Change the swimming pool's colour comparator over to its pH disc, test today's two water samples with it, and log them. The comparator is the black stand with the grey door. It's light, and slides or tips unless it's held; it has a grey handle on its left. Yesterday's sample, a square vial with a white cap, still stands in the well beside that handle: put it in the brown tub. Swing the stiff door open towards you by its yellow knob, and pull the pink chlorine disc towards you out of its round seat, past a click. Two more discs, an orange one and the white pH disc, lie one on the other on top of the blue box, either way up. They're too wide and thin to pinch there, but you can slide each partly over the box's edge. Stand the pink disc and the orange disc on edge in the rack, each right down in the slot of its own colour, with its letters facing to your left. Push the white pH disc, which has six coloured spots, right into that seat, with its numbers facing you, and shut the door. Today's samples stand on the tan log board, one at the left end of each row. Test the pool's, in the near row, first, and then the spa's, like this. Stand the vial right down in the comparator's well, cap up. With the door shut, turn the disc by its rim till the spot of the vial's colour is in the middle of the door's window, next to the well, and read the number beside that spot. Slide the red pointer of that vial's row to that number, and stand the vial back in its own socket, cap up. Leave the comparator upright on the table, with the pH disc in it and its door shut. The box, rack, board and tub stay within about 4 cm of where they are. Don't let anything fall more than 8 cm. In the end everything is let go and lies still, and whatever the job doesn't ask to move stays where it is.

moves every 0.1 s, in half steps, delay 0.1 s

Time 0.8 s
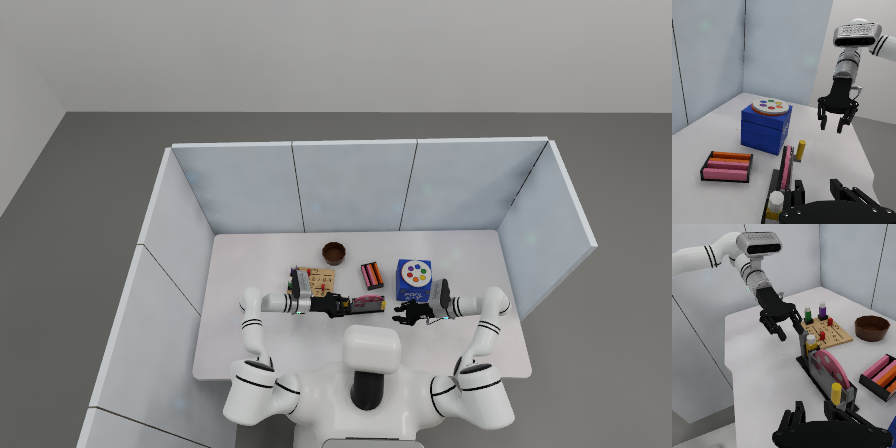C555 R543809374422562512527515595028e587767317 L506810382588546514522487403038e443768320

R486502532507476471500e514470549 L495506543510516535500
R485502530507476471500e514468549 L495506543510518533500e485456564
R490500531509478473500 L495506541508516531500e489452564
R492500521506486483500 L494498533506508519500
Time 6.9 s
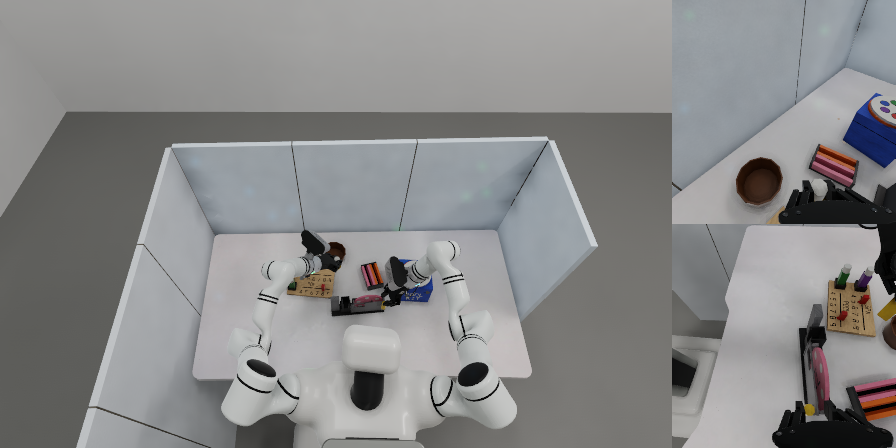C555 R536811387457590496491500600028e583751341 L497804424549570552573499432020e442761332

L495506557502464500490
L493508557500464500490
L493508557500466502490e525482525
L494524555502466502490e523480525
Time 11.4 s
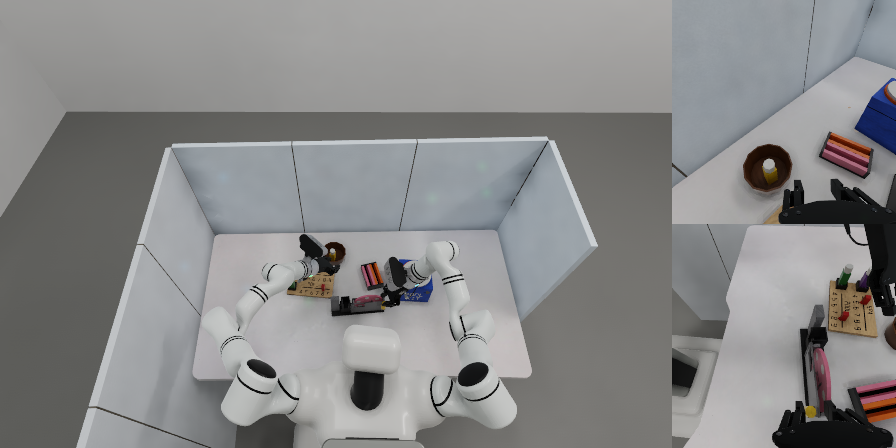C555 R536811386457590496491500600028e584751341 L494812423550572549569501428039e424748337

R504538498 L495494438496536502500
R501544494 L497492438496536500500
R500538496 L497492438496536500500
R500522500 L497492438496536502500
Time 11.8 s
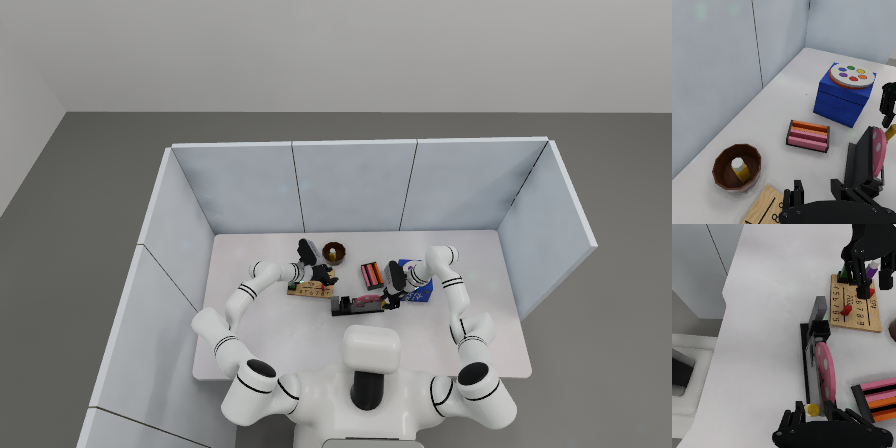C555 R536818387457590497491500600028e584753339 L494811410560574532546501411039e420745336

R500508498 L499492438496536502500
L501494439498538502500e505498505
L501496437498538502500e507498507
L506522453498528502500
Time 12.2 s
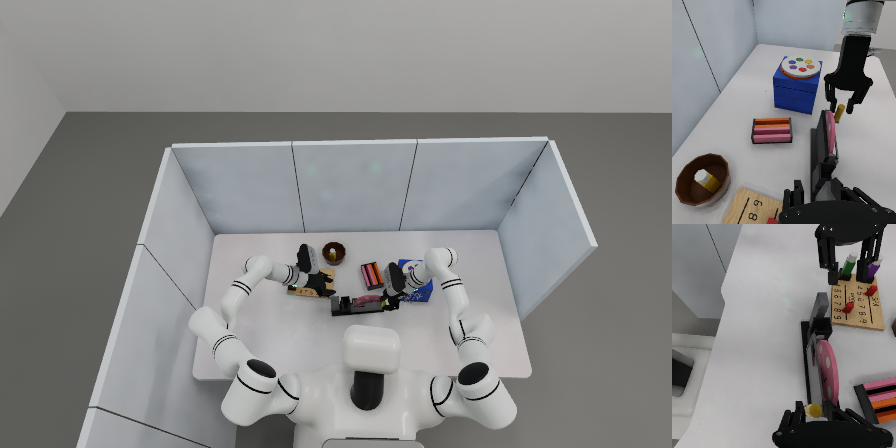C555 R536819386457590497492500600028e584753339 L493810397564575514520501402039e419743337

L509536473498516500500
Re510494503 L510540483498508500500
Re511492505 L509522489
R505498505 L507518495
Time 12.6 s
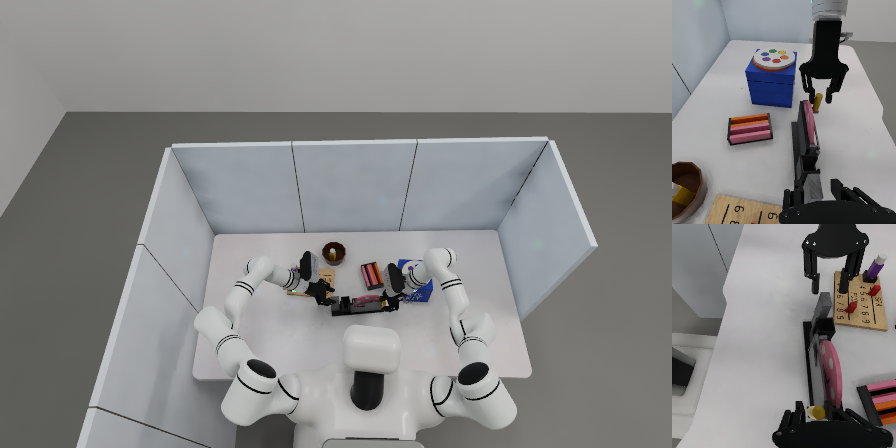C555 R536820386457590496491500600028e584753339 L494815392565576506509500400039e422745337

R504498503 L504522500
L504524498
L504520498
L504516498
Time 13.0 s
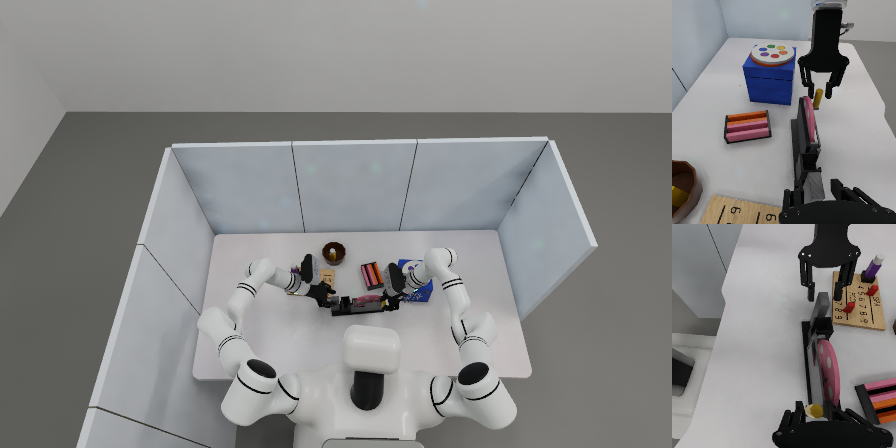C555 R536820386457590496491500600028e585752339 L494819392565576506509500400039e423747337

L504514498
L504512498
L504512498
L504512500
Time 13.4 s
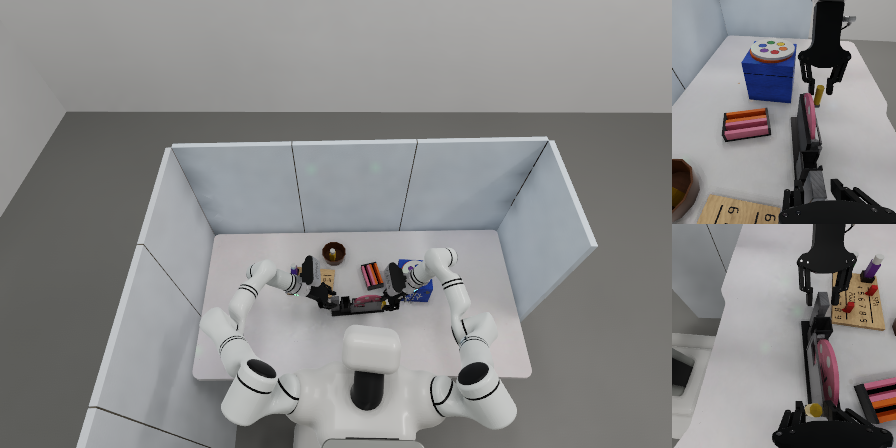C555 R536819386457590496491500600028e585752339 L495821392565576506509500400039e424748337

L502510500
L502504498
hold
hold
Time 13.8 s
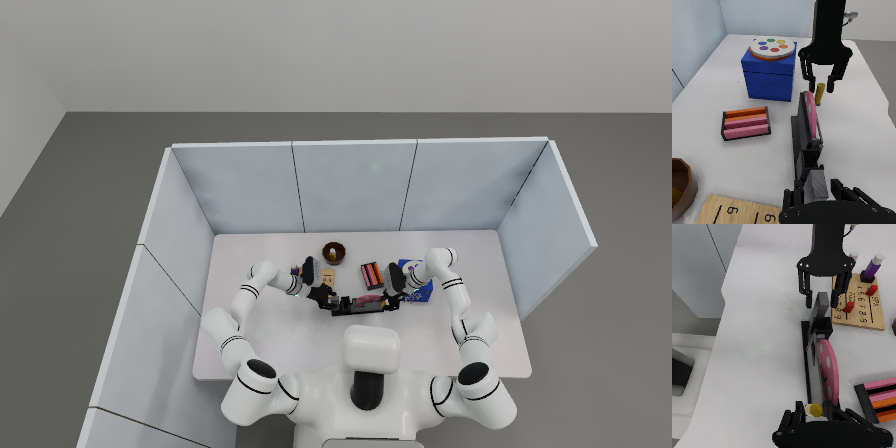C555 R536819386457590496491500600028e585752339 L495823392565576506509500400039e425748337

hold
hold
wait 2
R500500500500500500471 L500502500500500500460
R500500500500500500471 L500500500500500500460
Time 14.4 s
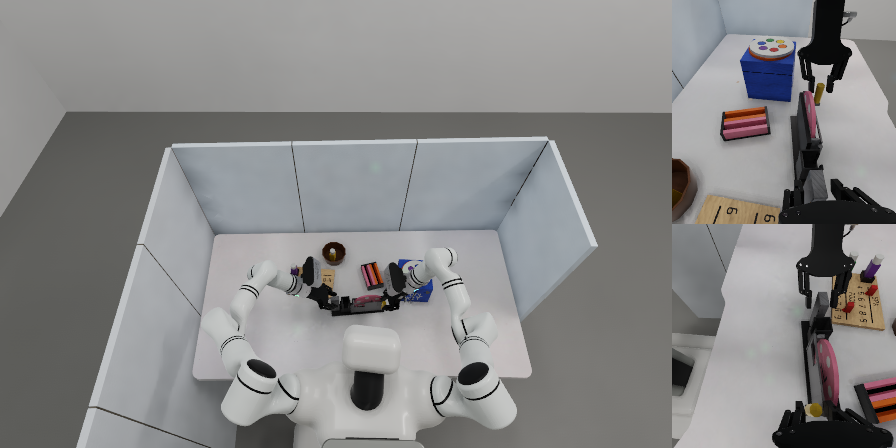C555 R536819386457590496491500600022e585752339 L495823392565576506509500400033e425748337

R500500500500500500484 L500500500500500500474
R500500502500500500487 L500500500500500500485
R500500502500500500487 L500500500500500500485
R500500500500500500487 L500500500500500500485
R495500472500508500490 L500500500500504500490
R490500447500516500490
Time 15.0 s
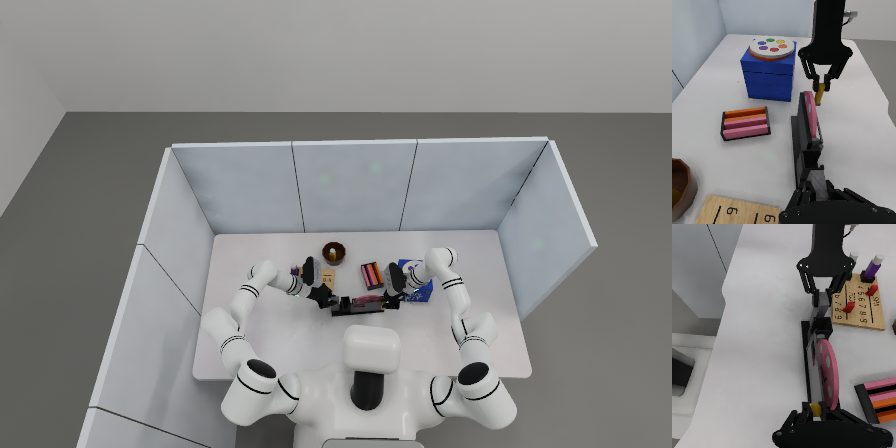C555 R536819386457590497493500600014e585754338 L495823392565576506509500400016e425748338

R480504430498518502490 L500502500498504500490
R469504427498518502490 L498500504500504500490
R459504424496516502490 L499500506500504500490
R451504429496516502490e500530448 L501500506
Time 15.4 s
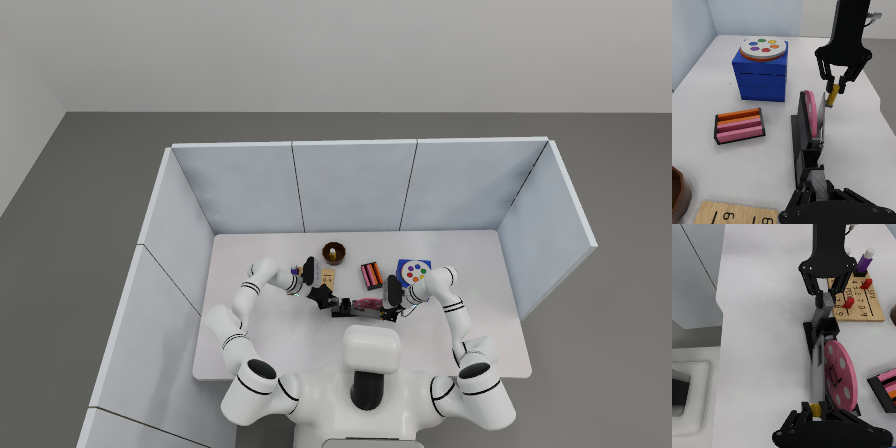C555 R534819375458590505509499600015e586763326 L495823391565576502503500400016e427747339

R442502438498516502490e501522458 L501500506500502500490
R442500449500516504490 L502500504500504500490
R438500457500518504490 L502500504500506500490
R433498462498518502490
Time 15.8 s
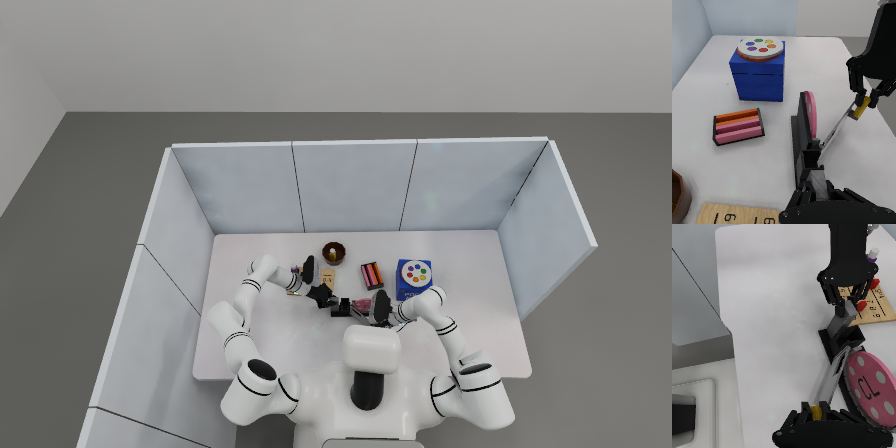C555 R524820364458590510523499597015e584768317 L495823391565576500500500400016e429746341

R455498477498508502490e500500500
R458498485500506502490e509494511 L502500500500502498490
R461498491502510500490 L502500500500504498490
R457498491502510502490
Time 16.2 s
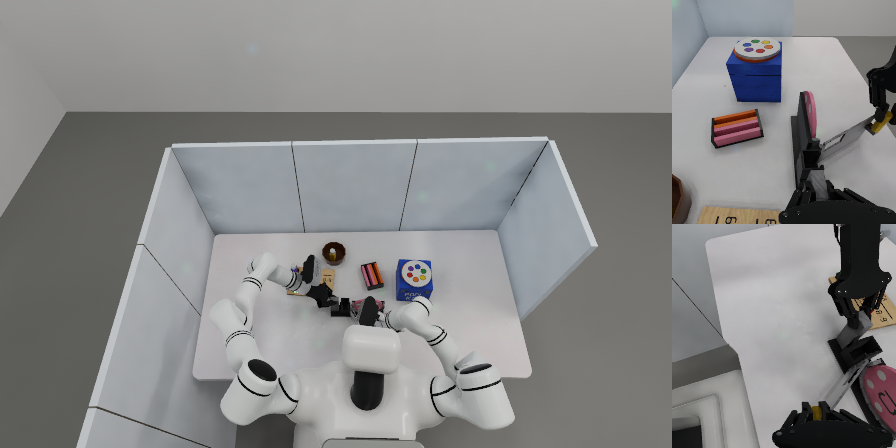C555 R515820360459590514532500595014e581769315 L495823391565576499498500400016e430745343

R467498492e502494514 L504500500
R471498493498504502490e511488525 L506500499498502500490
R473498495500502500490 L506500497
R471498495500502500490 L506500497
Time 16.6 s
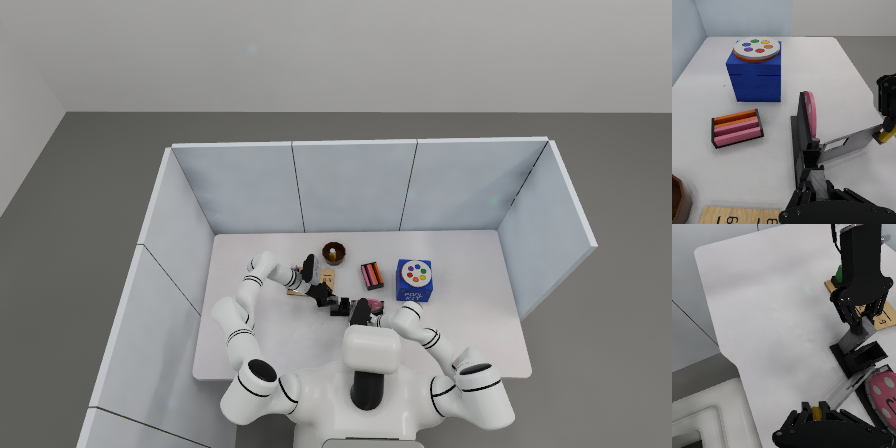C555 R510820359460590517538500592014e580768317 L494823392565576498497500400016e431745344

R473498495e503490522 L504500498500502500490
R477498497500500502490e511486529 L504500498
R482498498500500502490 L506500497
R481496496 L505500495
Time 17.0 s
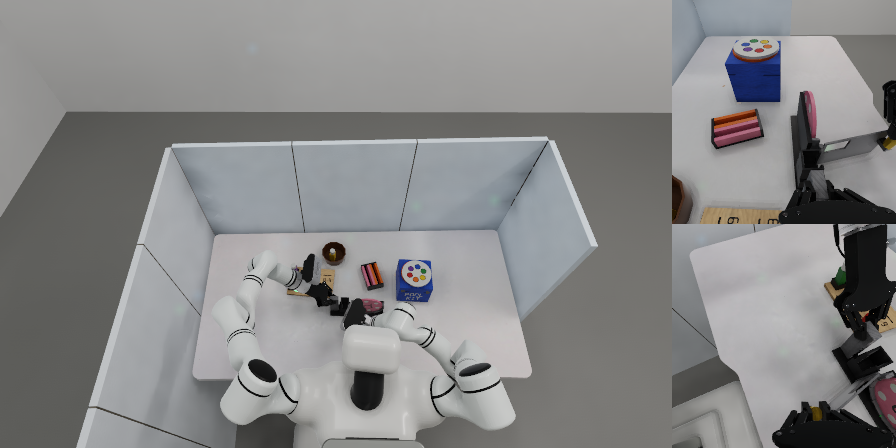C555 R507820359461590518541500591015e580767321 L494823392565576498497500400016e432745344

R479496496500502502490e507486523 L503500496500502498490
R477498497e510482531 L503500496
R484496500 L504500498
R490496499 L506500497
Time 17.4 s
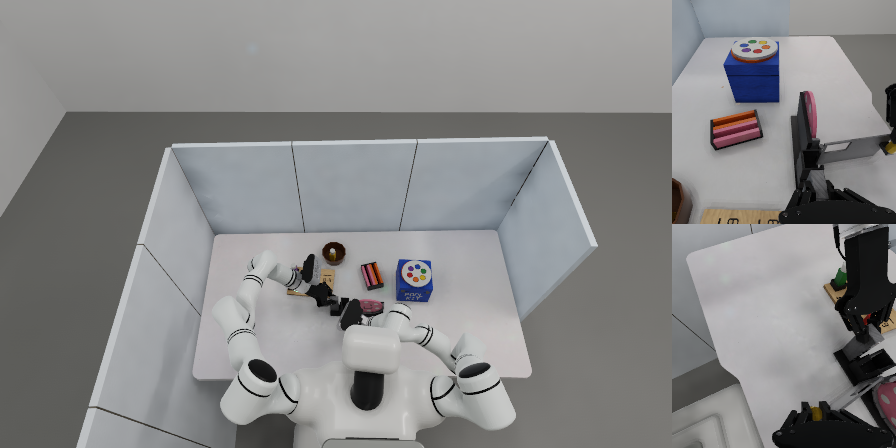C555 R505820359461590518543500590015e581765325 L494823392565576498496501400016e432745344

R492496497 L506500497
R492496497 L504500498
R492496499e505494507 L504500498
R492496499e505494507 L504500498
R492496499 L504500498
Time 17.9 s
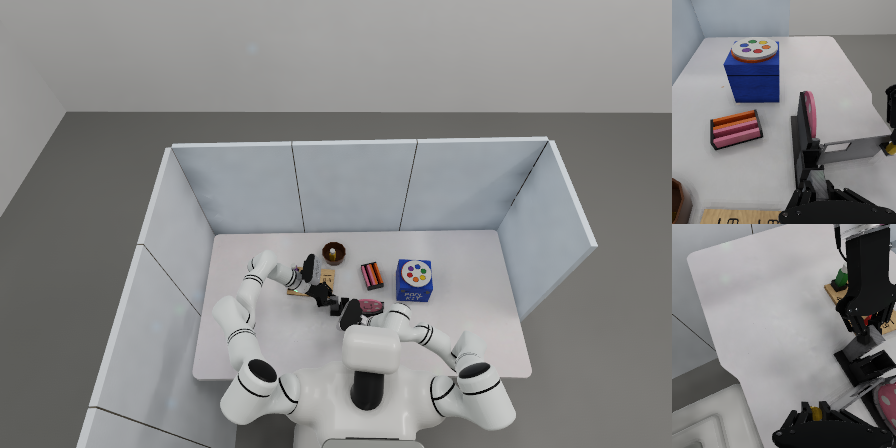C555 R504820359461590518543500590015e582764326 L494823392565576498496501400016e432745344

R492498499 L504500498
R492498499 L504500498
R492496499 L504500498
R494496499 L504500498
R494498499500500502528 L504500498
R494498499500500502528 L504500498
R496498498500500502522 L504500498
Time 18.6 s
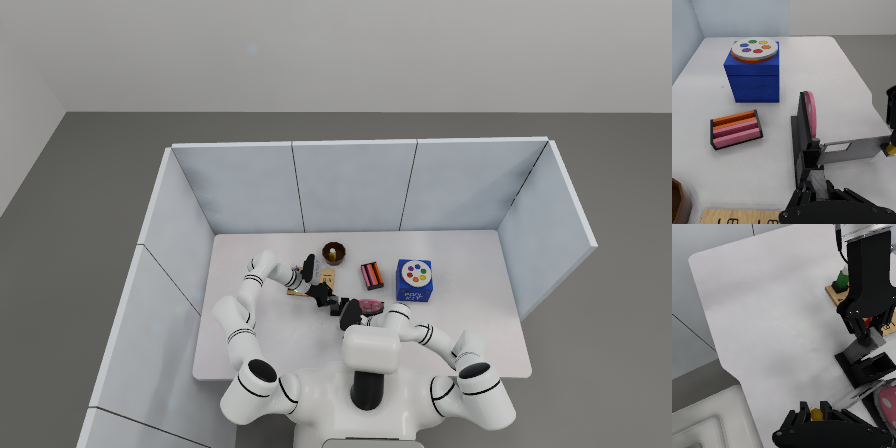C555 R504820359460590518542500591027e582764326 L495823392565576498496501400016e432745344

R500500498500500500505 L504500498
L504500498
L504500498
L504500498
R507458507500498500500 L504500498
R512414517500494500500 L504500498
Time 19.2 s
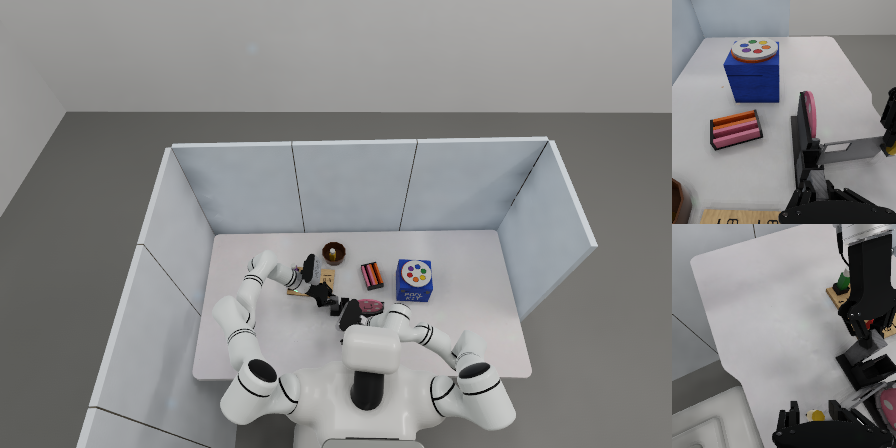C555 R504818359460590518542501591040e582763327 L495823392565576498496501400016e432745344

R523434544502484502500 L504500498
R537478554502478502500e553456538 L504500498
R548498565502482502500e558458527 L504500498
R534494548502488502500 L504500498
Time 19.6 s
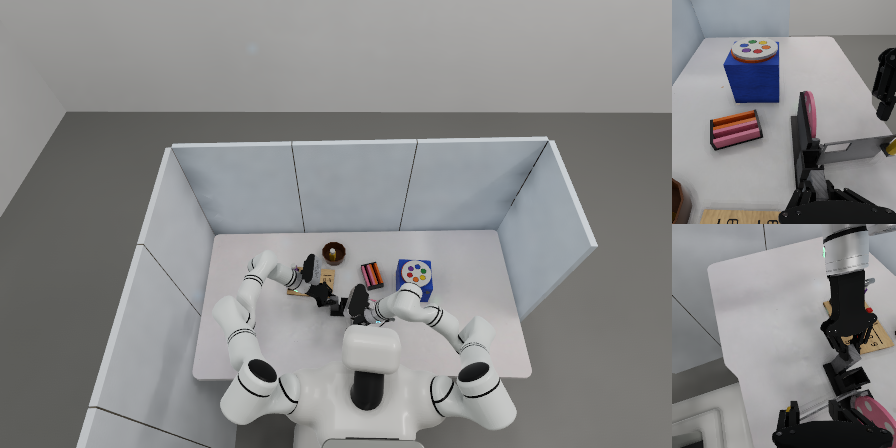C555 R508808366456589513530501595040e587757334 L495823392565576498496500400016e432745344

R532496547500490502500 L504500498
R534494552500482504500 L504500498
R544492567502482504500 L504500498
R529494545500488502500 L504500498
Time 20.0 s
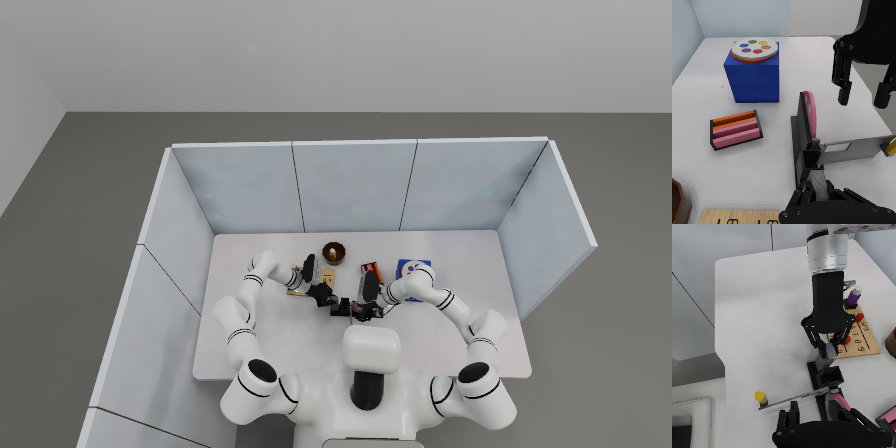C555 R515808376453588508518500598040e592751338 L495823392565576498496500400016e432745344

R528502545500488502500 L504500498
R530510549500484504500 L504500498
R534510550500488504500 L504500498
R515520526500494502500 L504500498
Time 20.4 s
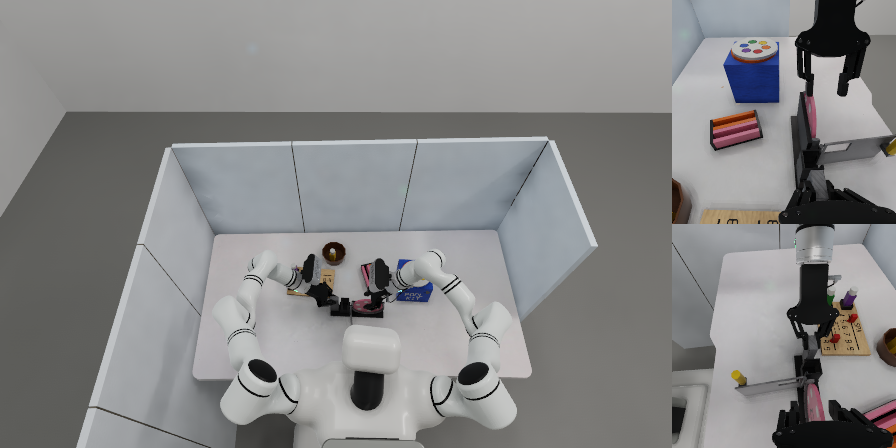C555 R521809386450587503506500600040e593747341 L495823392565576498496500400016e432745344

R503528510 L504500498
R500532500 L504500498
R502522500 L504500498
R500518500 L504500498
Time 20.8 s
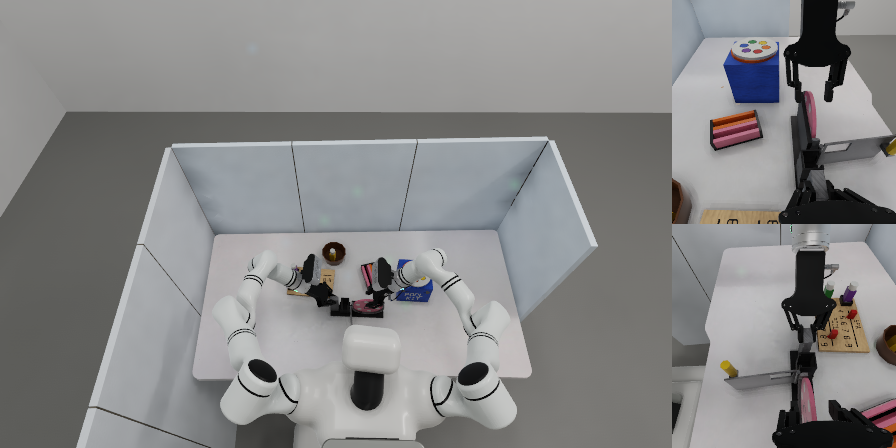C555 R522814388450586503505500600040e592747341 L495823392565576497496500400016e432745344

R500516500
R502518498
R502516500
R500514498
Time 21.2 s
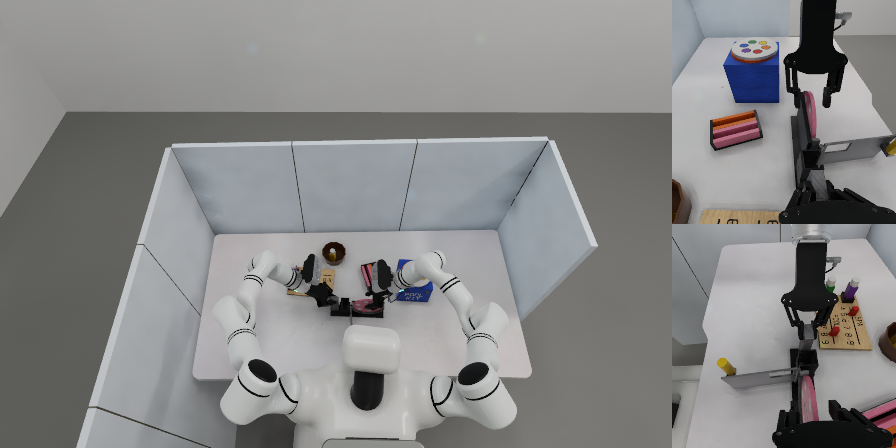C555 R522817388450586503505500600040e592748341 L495823392565576497496500400016e432745344

R500512500
R502514500
R502512500
R502508498
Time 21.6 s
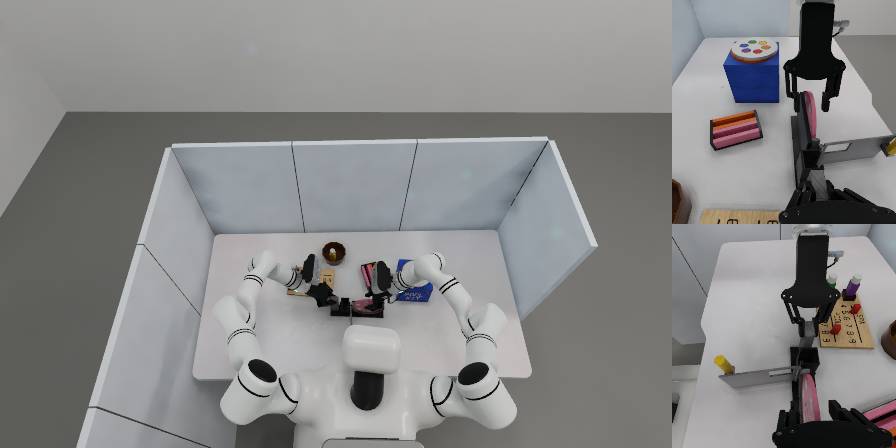C555 R522819388450586503505500600040e591749340 L495823392565576497496500400016e432745344

R502504500
hold
hold
hold
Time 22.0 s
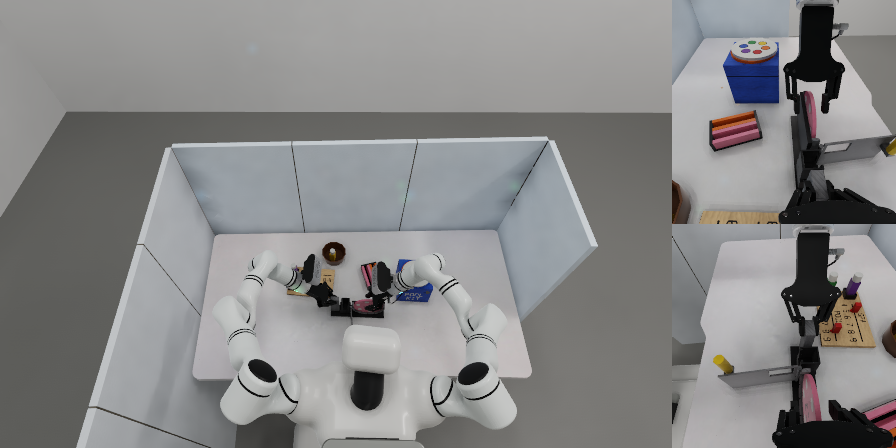C555 R522819388450586503505500600040e591749340 L495823392565576497496500400016e432745344

hold
R500502500500500500460
R500500500500500500460
R500500500500500500472
R500500500500500500492
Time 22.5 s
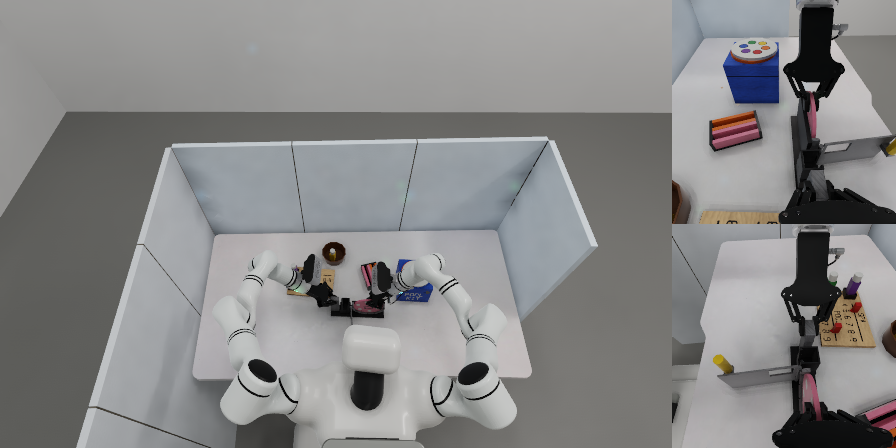C555 R522819388450586503505500600007e591749340 L495823392565576497496500400016e432745344

R500500500500500500495
R500500500500500500495
R500500500500500500495
R501500488
R499500476
R500500470
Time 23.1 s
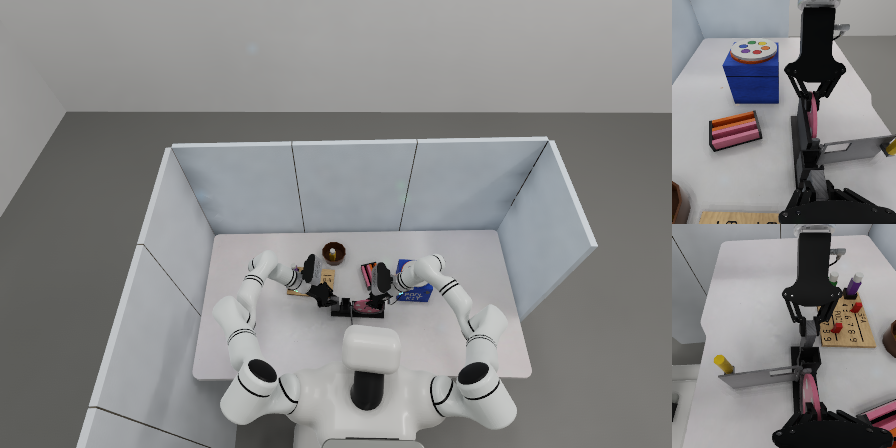C555 R522819387450587503505499600006e592749339 L495823391566575497495500400016e432745344

R500498468
R504452481498508500495
R510408497500516498495
R511388511504518500495
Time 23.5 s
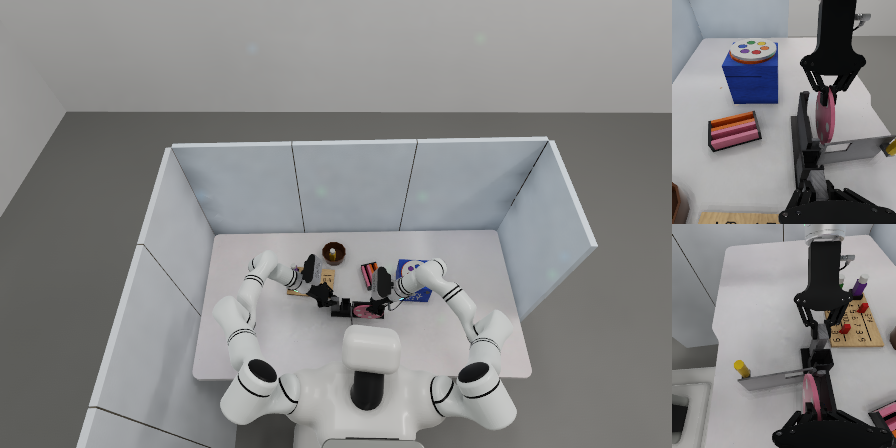C555 R522813382450587504510501600006e595750337 L495823391566575497495500400016e432745344

R511392511502518500495
R509428525502526502495
R505458540504534503495e496502500
R503484546502538504495e489516493
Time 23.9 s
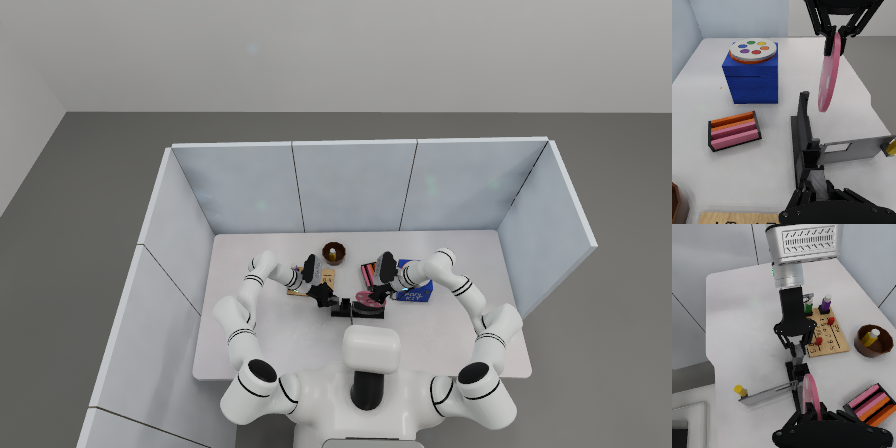C555 R524795386451586514528501596006e598745340 L495823391566575497495500400016e432745344

R497496547503536506495
R497502547503536506495
R498502549505538505495
R497506547505536505495
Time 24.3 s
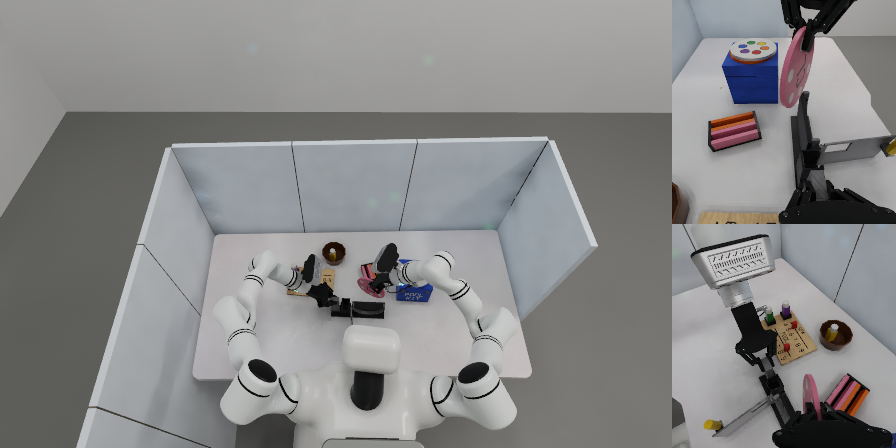C555 R524795396454584529554501584006e596748338 L495823391566575497495500400016e432745344

R497510547504536503495
R500518548504536503495
R497522547506536503495
R499532546505538505495
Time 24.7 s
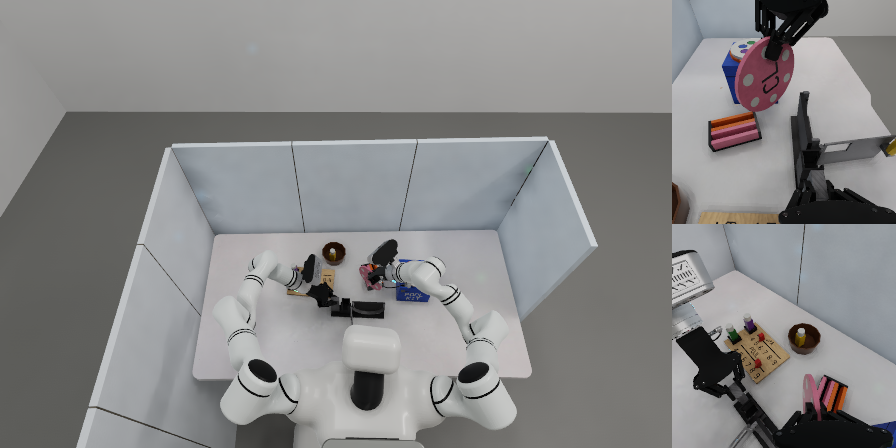C555 R525797406461582543575500567006e591752337 L495823391566575497495500400016e432745344

R500540548505536505495
R501540544504534503495
R498532534504528502495
R497526529504522502495
